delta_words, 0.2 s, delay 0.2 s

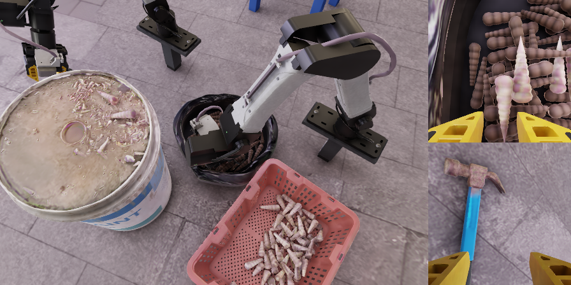R -484 659 550, -22 86 -46, -82 -42 -38, 47. L -14 753 351, -26 91 34, 81 1 59, 25. Camera 845, -1 89 45, 100 1 0

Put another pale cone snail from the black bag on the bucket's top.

R right 0 tipaway 0 open 1 L right 1 down 10 away 2 ccw 1 tipright 2 close 1
